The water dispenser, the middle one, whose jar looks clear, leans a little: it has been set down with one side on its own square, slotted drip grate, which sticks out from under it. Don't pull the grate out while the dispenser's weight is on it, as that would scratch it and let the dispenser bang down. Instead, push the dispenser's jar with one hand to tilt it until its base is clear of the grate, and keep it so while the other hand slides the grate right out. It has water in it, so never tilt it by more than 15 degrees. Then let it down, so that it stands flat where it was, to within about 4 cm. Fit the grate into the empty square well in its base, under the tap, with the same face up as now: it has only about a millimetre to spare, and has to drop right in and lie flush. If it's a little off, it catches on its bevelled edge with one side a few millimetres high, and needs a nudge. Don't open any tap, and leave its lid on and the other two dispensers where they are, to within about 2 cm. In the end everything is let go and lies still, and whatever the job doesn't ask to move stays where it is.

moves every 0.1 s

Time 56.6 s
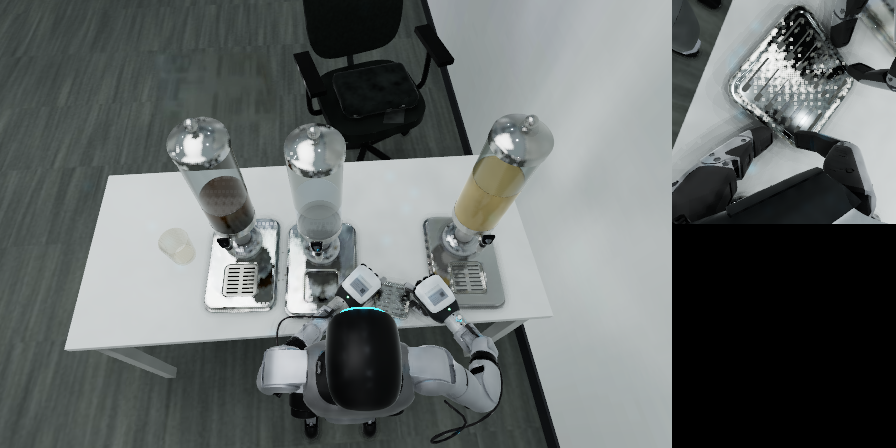C561 R552782344463589526454458578019e579729277 L528781351542589518563457565019e464742284

R491480499500498503500 L511476493500504499500
R492473502501498503500 L512469496501504498500
R490472503502499503500 L512469497502504497500
R489476502502498503500 L511473496502504496500
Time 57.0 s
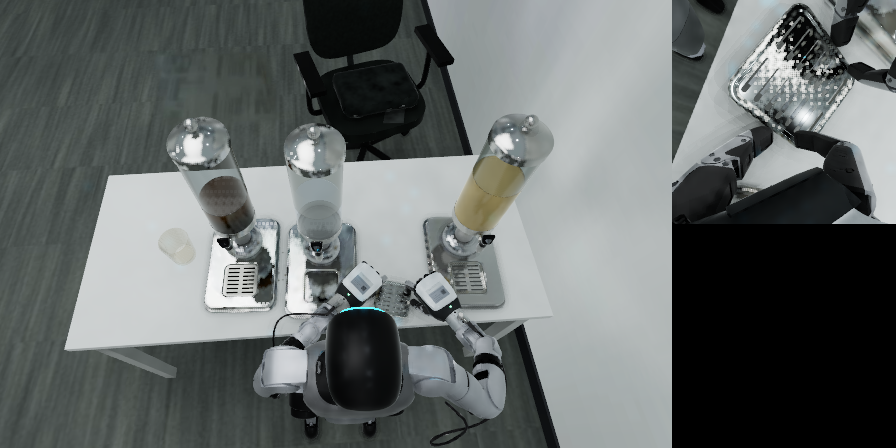C561 R552776344464590525454459579019e580727274 L528776350541590517564459565019e462741283

R482481498502498503500 L505479492502503496500
R477484495502497503500 L499483489502503497500
R469486492502496503500 L490485486502502497500
R464486492503495504500 L485485485502502497500
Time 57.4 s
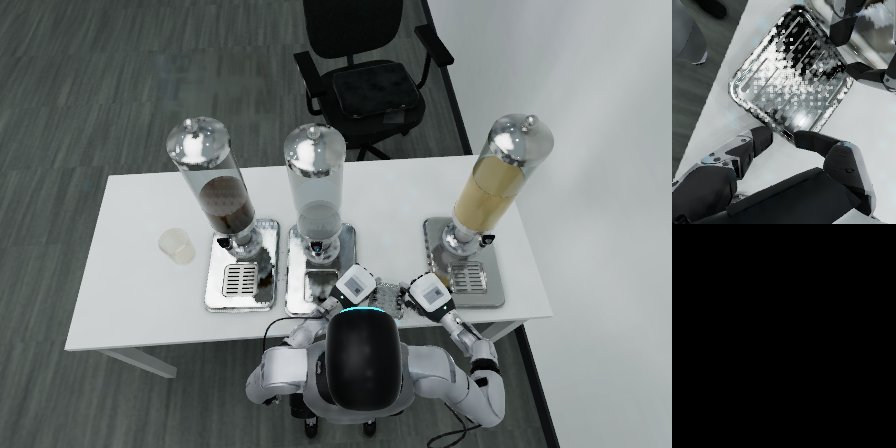C561 R546774342463590524453460578019e579727270 L522774347540590517563460567019e458740279

R460486492503495504500 L481485485502501496500
R458489492502495503500 L480483487503501495500
R458492493501494502500 L480483491504500495500
R458493494501493501500 L481484494504500495500
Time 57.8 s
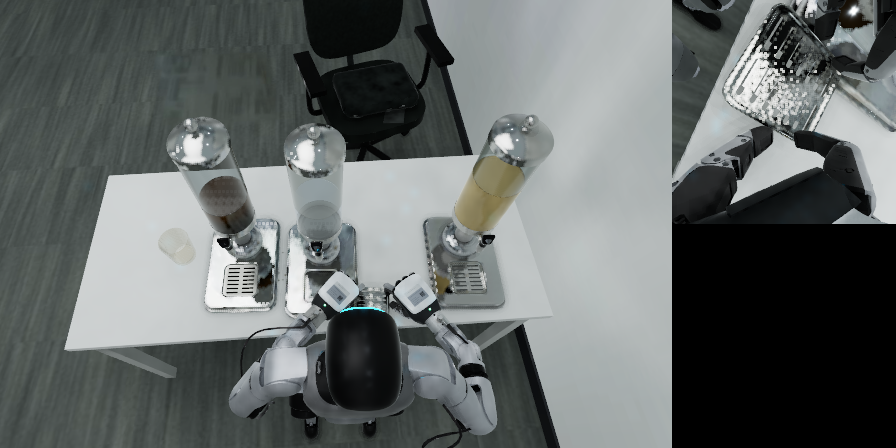C561 R535771340461589524451458576019e575729267 L511774342539590518561460569019e451735272

R458494495501491502500 L480485497503498495500
R456494496501490502500 L479487497503497496500
R454495496501489502500 L477488498503496496500
R453495495501489502500 L475488499504496496500
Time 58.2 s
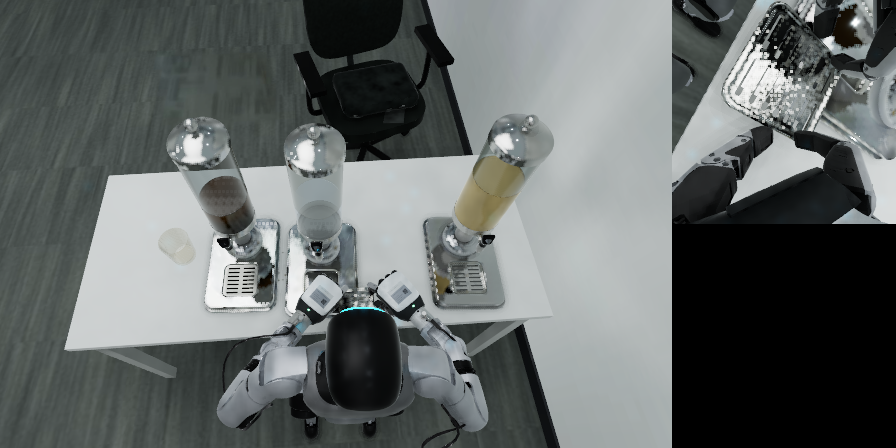C561 R524771341460589522445458572019e572732269 L500773340538590521555460573019e446730266

R453494494500489502500 L476488500504496496500
R454494493500489502500 L477488501504495496500
R457494493500489502500 L479489502503496496500
R459494493500489503500 L480490504503496496500
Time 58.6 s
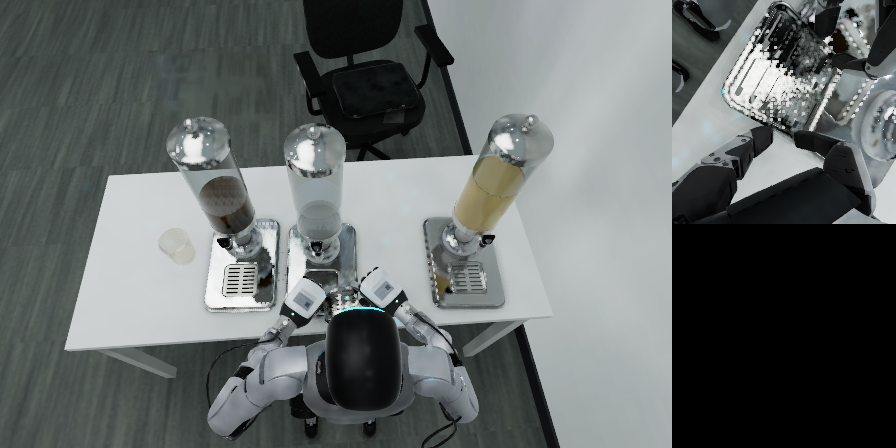C561 R513771342459589519439458568019e569736273 L489773339537590524549459577019e444726263

R461494494500490503500 L483490505503497497500e498496496
R462494495500490503500 L483491506503497497500
R466495496500491503500 L487491508503498497500
R469496497499492503500 L490491509503499497500
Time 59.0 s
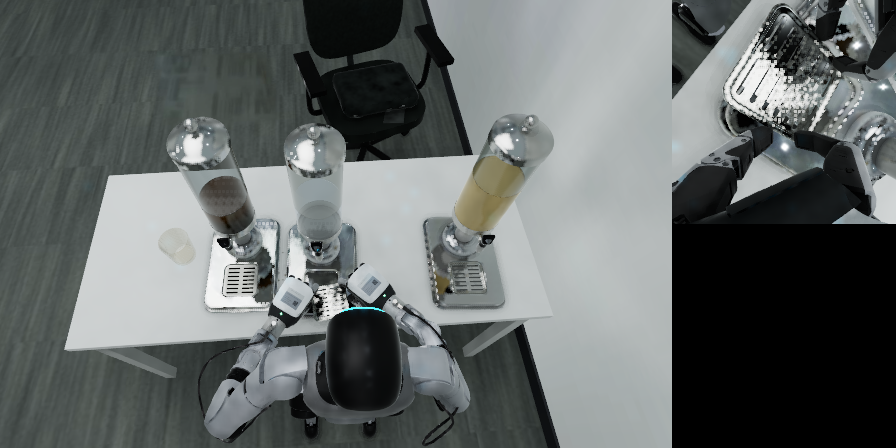C561 R505770344458589516436458564019e566738278 L481773341535590527543459580019e443725262

R475496499499493503500 L494492511503500497500
R479496501500494502500 L496491513503501498500
R482496503500494503500 L498491516503501498500
R483496506499495503500 L497492519503501498500
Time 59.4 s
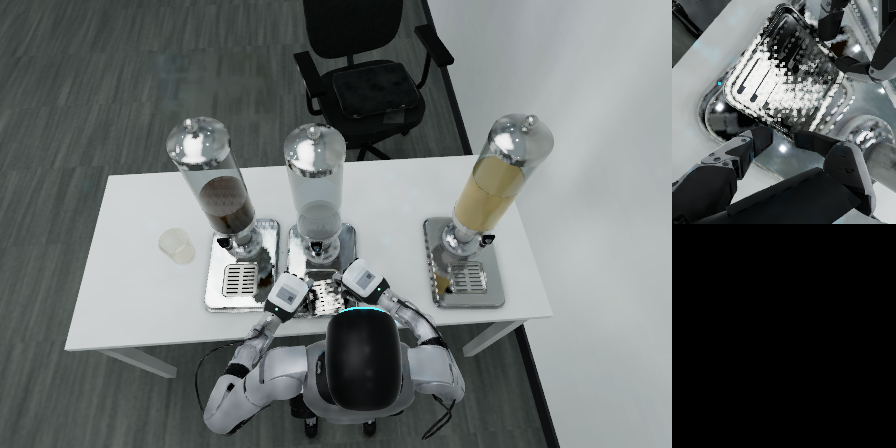C561 R502771348458589515434458563019e564740283 L478772345535589529542458580019e442725264

R484497508499495503500 L498494521502501498500
R484495508499495504500 L498496520
R485495506500495503500 L500496516
R486495504500496503500 L501497514
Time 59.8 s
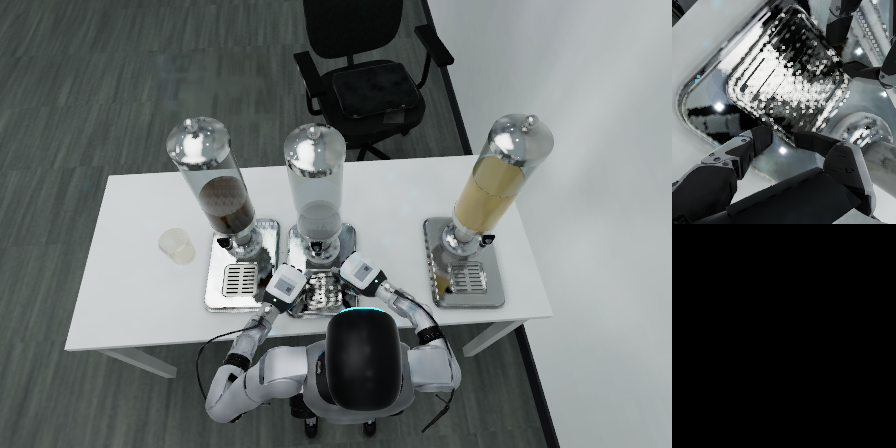C561 R501772352458590513433460562019e563740289 L477772350536589529542457580019e442727269

R487494503500496504500 L501496513
R487493503501496504500 L502495513
R487492503501496504500 L501495512
R488492503501497504500 L501495512
